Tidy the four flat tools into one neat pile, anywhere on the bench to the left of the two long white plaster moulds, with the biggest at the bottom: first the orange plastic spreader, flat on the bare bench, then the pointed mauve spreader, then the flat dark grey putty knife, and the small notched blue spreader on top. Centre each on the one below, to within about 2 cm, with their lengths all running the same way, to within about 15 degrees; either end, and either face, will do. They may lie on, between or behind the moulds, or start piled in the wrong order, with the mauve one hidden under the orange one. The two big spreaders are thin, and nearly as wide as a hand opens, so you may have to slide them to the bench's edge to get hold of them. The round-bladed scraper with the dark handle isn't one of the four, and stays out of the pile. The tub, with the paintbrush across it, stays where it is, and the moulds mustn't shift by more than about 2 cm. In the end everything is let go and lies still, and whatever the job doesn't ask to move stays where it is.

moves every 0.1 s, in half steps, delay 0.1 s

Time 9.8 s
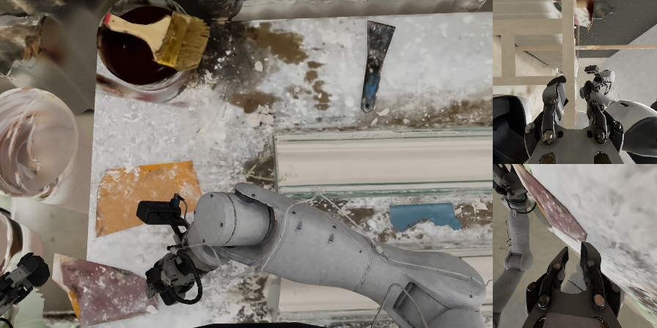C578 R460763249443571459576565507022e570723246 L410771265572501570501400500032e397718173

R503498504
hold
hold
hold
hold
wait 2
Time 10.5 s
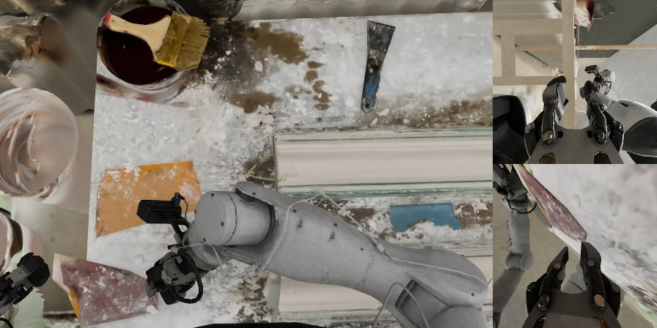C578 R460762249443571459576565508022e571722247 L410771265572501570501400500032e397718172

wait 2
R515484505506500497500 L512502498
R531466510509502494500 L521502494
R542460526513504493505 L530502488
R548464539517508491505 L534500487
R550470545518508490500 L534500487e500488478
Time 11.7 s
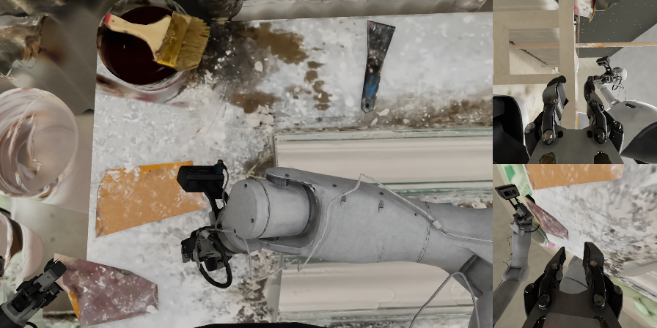C578 R479752265452586482586550511034e587696260 L422771263572501570501400500026e400717166

R548492558518510486505 L500500498500500500481
R548492558517510484507 L500496498
R548492558515512485507e509418513 L500488498
R546490558517512484500 L498484498
R548490560517512482507 L496474501
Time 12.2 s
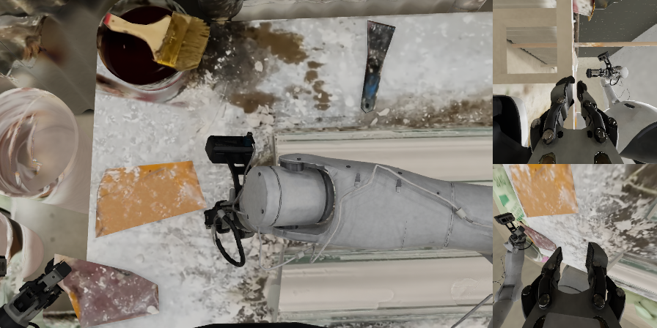C578 R491750279463593500593537508045e591678263 L423769262572500569500400500004e400716165

R545490554513512483506 L496464501e502486477
R541490553513512485500 L498464500e504486477
R525494534510506490500 L498476498
R521496526507504493507 L498480498
R521496526507506493507e492464502 L498478500
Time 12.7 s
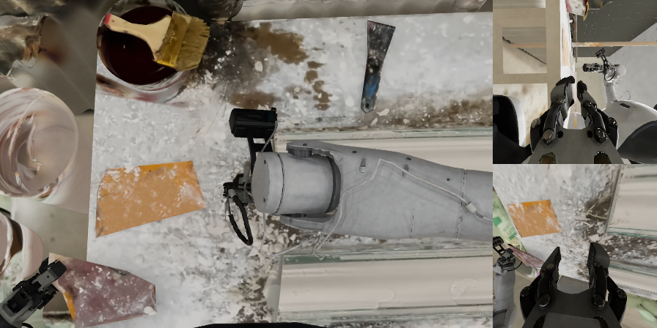C578 R500748290474596512597525503052e591665264 L423763262572500569500400500004e400713161

R520496527507508493500e490462502 L496478501
R514496522507504493500 L496482501
R512496518505504495500 L496486501
R511498514 L498488500
R509498513502504498500e486462501 L498488500
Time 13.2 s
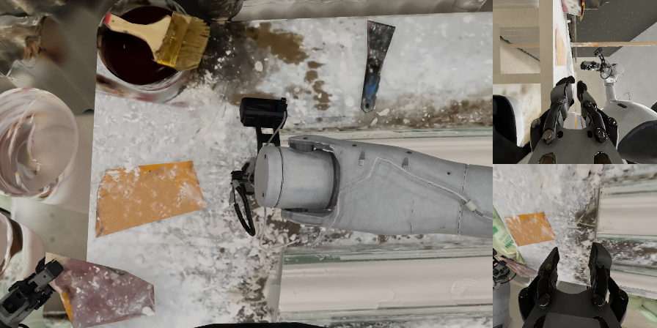C578 R505748295480596518598520499057e589659264 L423758262572500569500400500004e399711159

R509498515e480454500 L498490500
R511496516505502495500 L496490501
R509498515505502495500 L496490501
R504500507e482470500 L496492501
R501500504e484470499 L496496501
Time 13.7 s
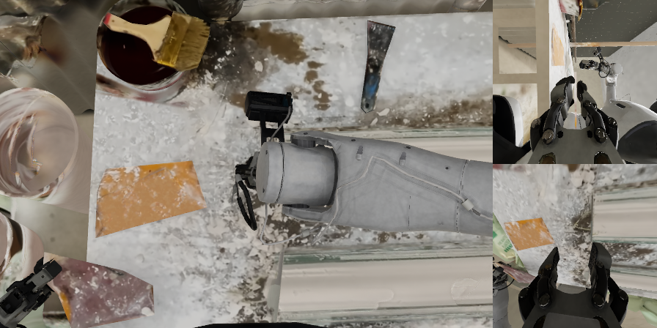C578 R507747298483597520598518497057e587654264 L423756262572500569500400500004e399710158

R504498507
hold
hold
hold
hold
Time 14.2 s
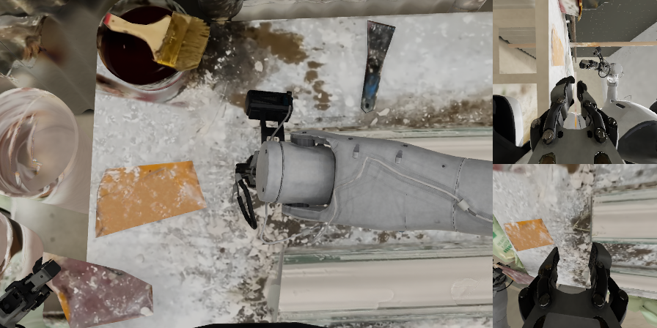C578 R507747298484597520598517497057e585650264 L423756262572501569501400500004e399710158

hold
R513502514500502498500 L511498522501494504497
R528504527502504498500 L521496545502488508497
R538506539505504495500 L532492559502484508497
R541508541503506495500e489468494 L535490562502482508497
R541506541503506495500e485464495 L537488562504484507497
R545504544505504493500 L537490564504482507497
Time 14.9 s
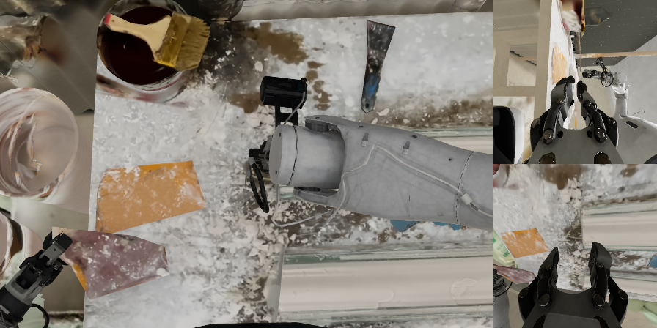C578 R514749306486597522599515494057e585647263 L427755275562506578509400501004e403713158

R543508544505504495500 L537490566504480507497
R541508541503506495500 L537490562504482507497
R545508544503506495500e490488500 L532494557502478510497
R551510551505506493500e488488500 L529498553500474510497
R542506539505506493500 L525498536501482506497e552524504
